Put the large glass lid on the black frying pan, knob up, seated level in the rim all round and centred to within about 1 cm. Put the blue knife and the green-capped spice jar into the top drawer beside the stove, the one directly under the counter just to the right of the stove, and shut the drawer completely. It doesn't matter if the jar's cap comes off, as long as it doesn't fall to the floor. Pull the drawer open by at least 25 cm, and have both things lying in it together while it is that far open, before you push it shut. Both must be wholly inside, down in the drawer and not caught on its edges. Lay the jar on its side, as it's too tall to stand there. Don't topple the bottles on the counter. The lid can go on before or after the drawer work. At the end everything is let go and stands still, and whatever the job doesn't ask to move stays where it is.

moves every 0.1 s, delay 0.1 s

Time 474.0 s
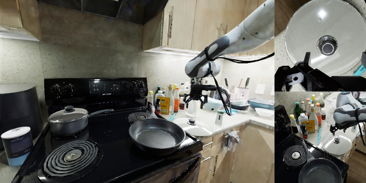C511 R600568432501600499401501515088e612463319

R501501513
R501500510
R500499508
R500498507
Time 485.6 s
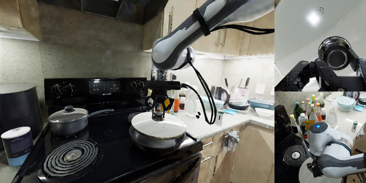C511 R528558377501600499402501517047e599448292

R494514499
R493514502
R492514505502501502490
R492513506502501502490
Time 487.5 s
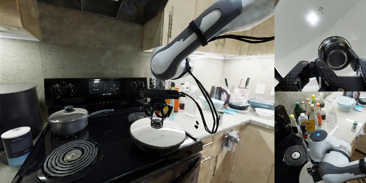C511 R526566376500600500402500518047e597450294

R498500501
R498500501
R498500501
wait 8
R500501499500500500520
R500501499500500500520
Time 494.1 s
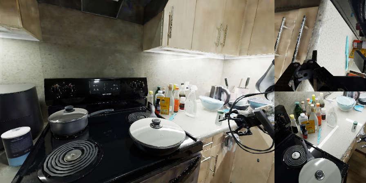C511 R625582398431557545457418537065e627452307

R504550511502504508473
R504543508501503506484
R504546507501503507494
R503547508502503507500
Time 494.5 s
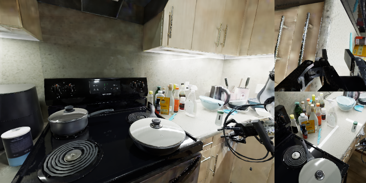C511 R625593401428550549465414537035e629461318

R503548509502504508500
R503543507501503507500
R503540506501502506500
R503535506501502505500
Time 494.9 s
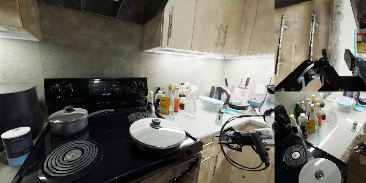C511 R625605402427542553474410535035e632471327

R503531505501502504500
R503527504500502504500
R503523503500501503500
R503520502500501503500
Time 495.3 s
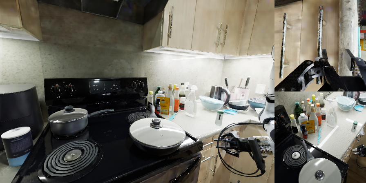C511 R624612404426537556480408534035e634479332

R503517502
R503516501
R503516501500501502500
R503516500
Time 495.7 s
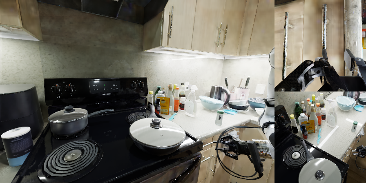C511 R624616404426535557482407534035e636484334

R503514499
R503511499
R503508499
R503506499
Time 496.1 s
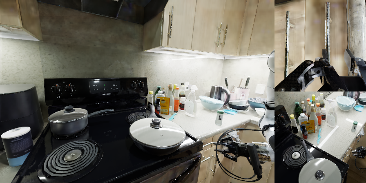C511 R624618405426533558484407533035e636486335

R503505499
R503505498
R502505498
R502504498
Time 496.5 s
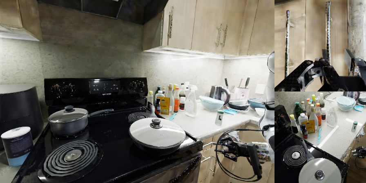C511 R625619405426534558484407533035e637487336

R501503499
R500501499
hold
hold
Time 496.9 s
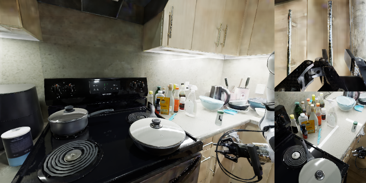C511 R625620405426534558484407533035e637488336

hold
R490505505
R482510511
R482511512
R482514515
R485515515
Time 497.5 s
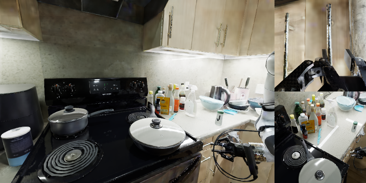C511 R620621407424532557484407532035e636489337

R486515515
R489513513498502498500
R490512511498502498500
R492510510498502498500
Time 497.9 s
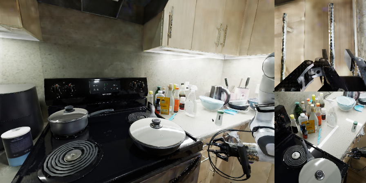C511 R616623410424532556484407532035e635491338

R493509510498502499500
R494509509498502499500
R494510509498502498500
R494510509498502498500
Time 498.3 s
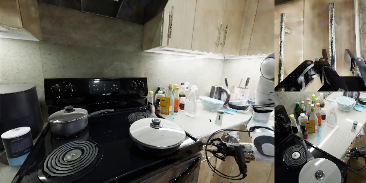C511 R614624412424532556485406532035e634493338

R495509508498502498500
R496508506498502498500
R498507505498502498500
R500506504498503498500
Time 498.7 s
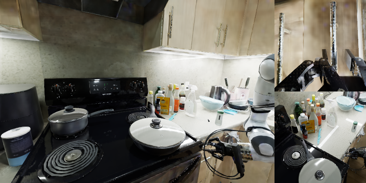C511 R612625413424532556485406532035e633493339

R500506504498503498500
R500506503498503498465
R499505502498502499465
R499503501499501499469
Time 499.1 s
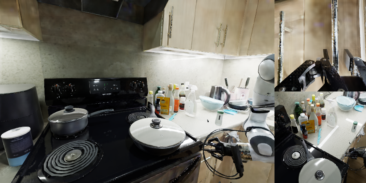C511 R612626414425533557484407533026e633494339

R500501500499500499480
R502502498499500499488
R502502498499500499488
R502502498499500499488
R502502498
R502502498
R502502498
R502502498
R502502498
R502502498
R502502498
R502502498
R502502498
R502502498
R502502498
R502502498
R508503485496500497490
R515503471492501495490
R521503458488501493490
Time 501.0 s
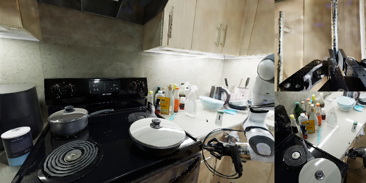C511 R612626414425534557484407534013e632492339

R527503446485501491490
R531503438484501490490
R533503435484501490490
R533503433484501490490
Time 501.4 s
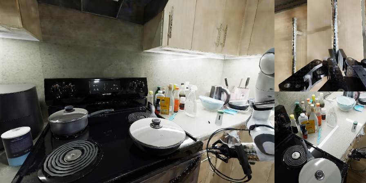C511 R616626405428543554480412543013e631487337

R533503434484501489490
R532503435484501489490
R532503435483501489490
R532503435484502490490
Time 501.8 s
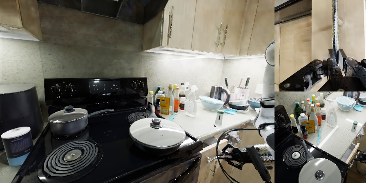C511 R623626391432555549474420554013e630480333

R532503436484502490490
R532503435484501490490
R532503435484501490490
R532503435484501490490
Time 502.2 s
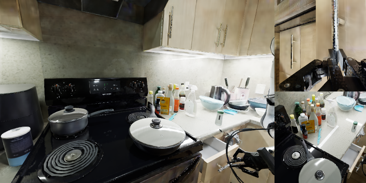C511 R631626376438567541469431565013e629473329

R531502436484501489490
R531502436484501489490
R530502439485501490490
R524502450488501492490
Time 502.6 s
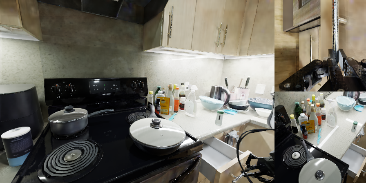C511 R637626364443575534465441572012e628469326

R522502455489501493490
R520502459490501494490
R518502462490500494490
R517502464491500495490
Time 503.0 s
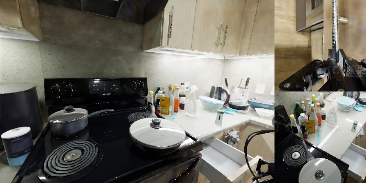C511 R641626355447580528463448577012e628467324

R515502467492500495490
R514502470493500495490
R513502472494500496490
R513502473494500496490
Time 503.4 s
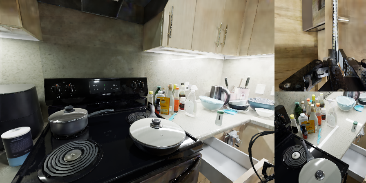C511 R643626350450583525462453580012e628465323

R513502473494500496490
R513502473494500496490
R511502476494500497490
R510502478495499497490
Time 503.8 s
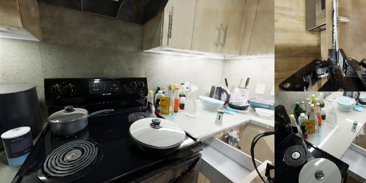C511 R645626347451584523462455581012e628465322

R509502481495499497490
R508502482496499497490
R508502482496499498490
R508502483497499498490
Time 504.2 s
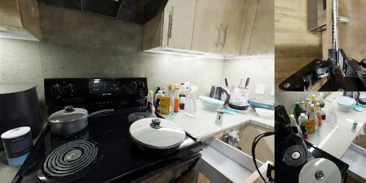C511 R645626347451584522462456581012e627465322

R508502483497499498490
R508502483497499498490
R506497490498500499520
R504493497500500500520
R513472496501500499520
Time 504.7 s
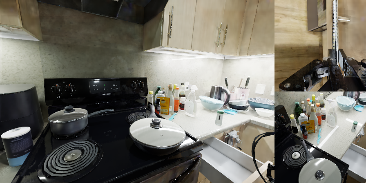C511 R645626347452585522461457582017e627464322

R518450496502498498510
R516430506505496494500
R507417516508495490500
R495414526511494488500
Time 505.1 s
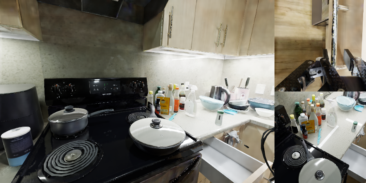C511 R655617348458588521456460581032e628458314

R486416530512492487500
R482424536512491486500
R483432540512491486500
R485441545511491486538
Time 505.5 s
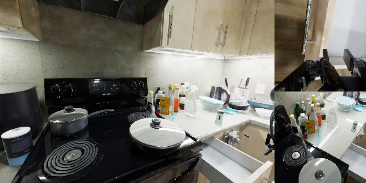C511 R656595362473592527444462573032e628444292

R486450549510491486538
R488456552509490485534
R491459556509490484524
R493461558508490484514
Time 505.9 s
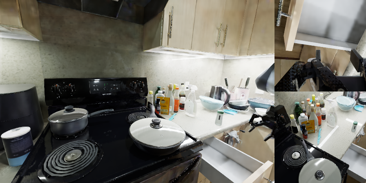C511 R653577382488592537431465563065e629441281

R495462559508491483505
R497463560507491483500
R499466561506491482500
R501475555505492483500
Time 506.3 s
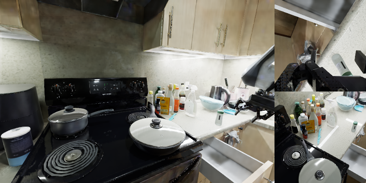C511 R651564399499589545422471555070e627441283

R503484550504492484500
R504491546503493485500
R505498532501495488500
R509507533502495487500
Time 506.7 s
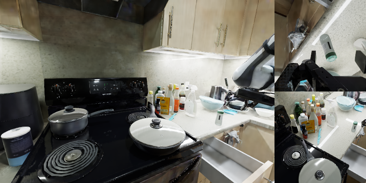C511 R650556415508585553415479548070e624443288

R512514535503494486500
R514519537503493484500
R512519528501494487500
R513524523500495489500
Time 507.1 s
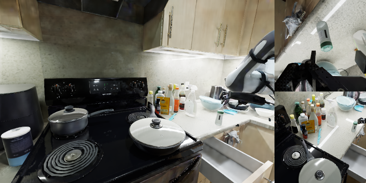C511 R651556425516580558411486544070e620446297

R513524518499495490500
R514524515499495491500
R513523513499495492500
R512520510499495493500
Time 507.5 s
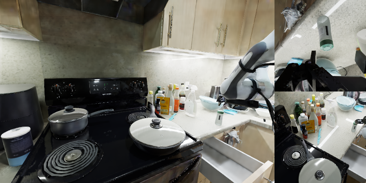C511 R653561432521576561409492541070e616451306

R512518508499496493500
R511516507498496494500
R510515506498496494500
R509514506498496495500
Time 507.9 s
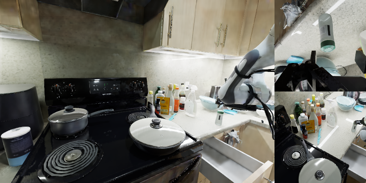C511 R654564434523575562408495540070e616454310

R510514505498496495500
R509512503498496495500
R509510501497496496500
R508509499497497497500
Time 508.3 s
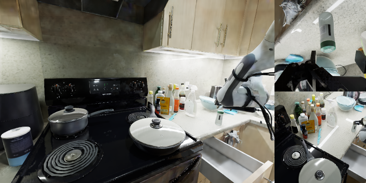C511 R654566436524573564408497539070e615456313

R507507498497497497500
R507506498497497497500
R507507497497497497500
R506506498497497498500
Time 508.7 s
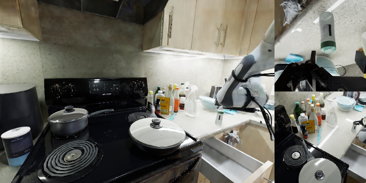C511 R655567436524573564408498538070e615457313

R505505498497498499500
R502503499
hold
R497501499
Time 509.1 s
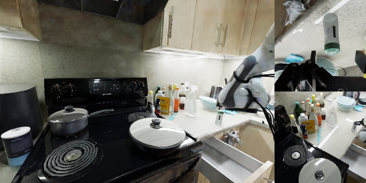C511 R657568436525574563407500536070e616457314

R497501499
hold
hold
hold
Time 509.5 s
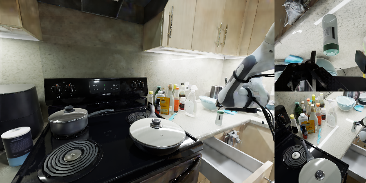C511 R656568436524575562407500536070e616457314

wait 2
R503510508
R506522517
R507522517
R510529522
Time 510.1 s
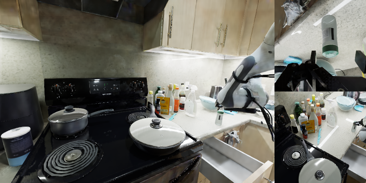C511 R656570437523575562407500536070e617459315

R511531524
R508525522
R508524522
R507521522503501500500
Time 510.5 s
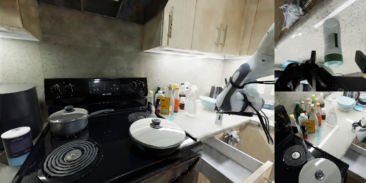C511 R658578441524576560406501535070e619464321

R506519521503501500500
R505515517503501500500
R505513515503502500500
R504511513503502501500
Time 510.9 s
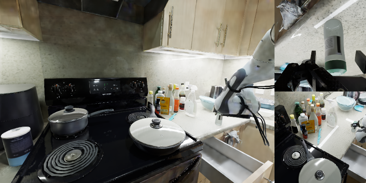C511 R660583445524576560406502535070e620469326

R504511512503501501500
R504511512503501501500
R505511511503501501500
R504510511503501500500
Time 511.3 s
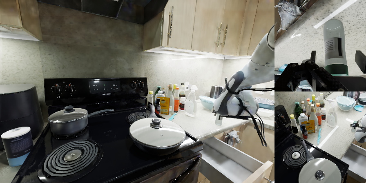C511 R661585448524576560406501535070e621472328

R503509510503501500500
R502507509503501500500
R502505507503501501500
R502504506503502501500
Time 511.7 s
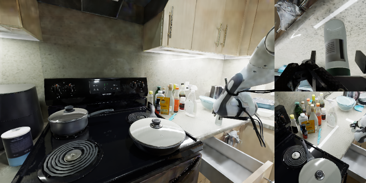C511 R661587449524576561406502535070e622473329

R502503505503502501500
R501503504503501501460
R501503503503501501460
R501502503503501500460
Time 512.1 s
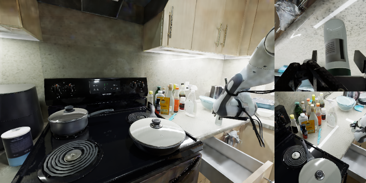C511 R661587450524576561407501536061e622474330

R501502502502501500460
R500501502501500500460
R500500501500500500461
R500500500500500500461
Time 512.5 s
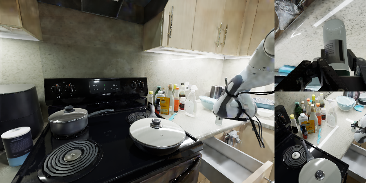C511 R662588451524574562407500536040e622475330

R500500500500500500461
R500500499
R500500499
R500500499
R500500499
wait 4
R494481486
R489461473
R483456460496500501490
R478457449492500502490
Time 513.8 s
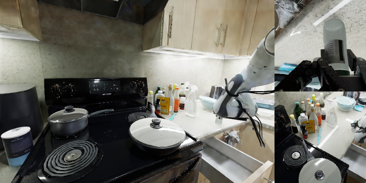C511 R661584450524574563407500536040e621473328

R476465444489500504490
R475479439485500506490
R474490437482500507490
R474497436480500508490
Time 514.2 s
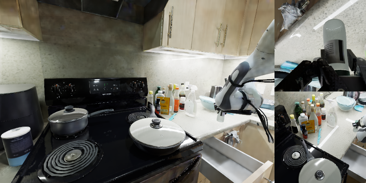C511 R655576439523579557406501535040e617462319

R480498450485500506490
R479498451485500507490
R479500449483500507490
R476501444481500507490
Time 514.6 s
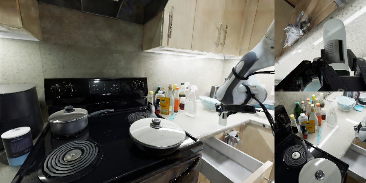C511 R649577427518587545406502535040e615455311

R480497455486500506490
R478497453486500507490
R477498450484500507490
R475500444482500508490
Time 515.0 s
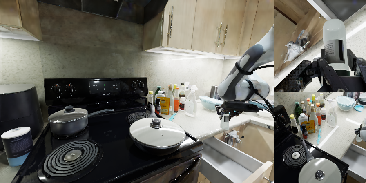C511 R644578417514594532406503534040e615451305

R479497455486500506490
R478497454486500507490
R477498451484500507490
R474499445482500508490
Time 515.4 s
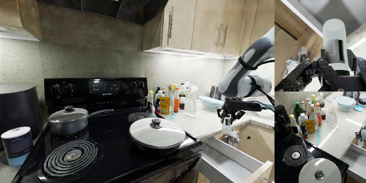C511 R638580405509598517406503533040e616449301

R478497456486500506490
R477498455485500507490
R475500452484500507490
R473502449482500508490
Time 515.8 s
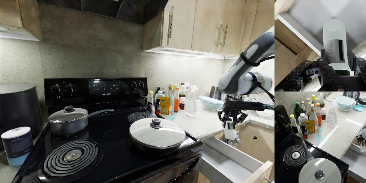C511 R634581396505600505405503532040e617447298

R471509449480500509490
R470515450479500510490
R474515459481499510490
R479524467481499509490
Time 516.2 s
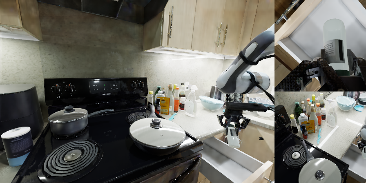C511 R628585383499599487405504531040e616447299

R483532473480499509490
R486532479481499509490
R489538485480499509490
R490541490480499509490
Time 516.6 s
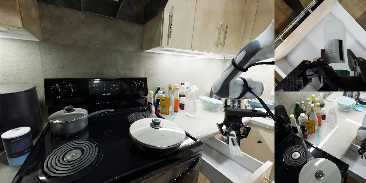C511 R624595373493594468405503530040e614453307

R490544493480499509490
R491532497485499508490
R491533498485499508490
R490534498485499509490
